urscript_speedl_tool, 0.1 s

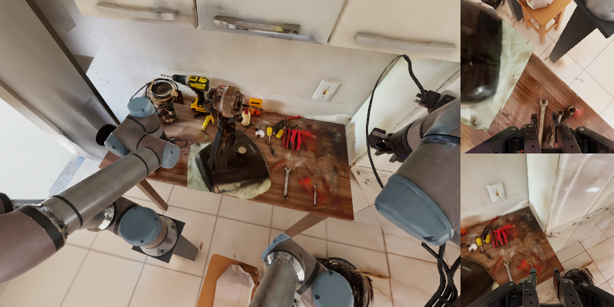R 384 414 247, 31 88 35, 79 -3 -62, 27. L -282 792 461, 0 100 0, -85 0 -52, 23. Camera 911, 1 86 51, 100 -1 0

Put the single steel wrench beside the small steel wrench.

speedl(in_tool([0.000, 0.000, 0.000, 0.00, 0.00, 0.00]), a=5) # right
rq_move(175) # right
speedl(in_tool([-0.076, 0.009, 0.039, 0.00, 0.03, 0.09]), a=5) # left
rq_move(188) # left
